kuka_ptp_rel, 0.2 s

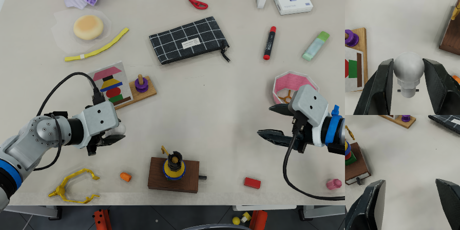R joints -45 -110 41 -16 86 17 43, 274 -193 171, 52 64 -57, 78 -63 0, 59. L joints -111 81 -122 -1 -66 -5 -38, 324 113 123, 26 -65 -71, -97 -17 -19, 31. Camera 76 32 671, 43 -7 -90, -15 -99 0

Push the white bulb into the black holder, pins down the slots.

R: GRIP(58.9)
L: PTP_REL {A1 0.67, A2 3.87, A3 0.58, A4 -6.90, A5 -2.92, A6 -3.34, A7 4.36}
L: GRIP(0.0)
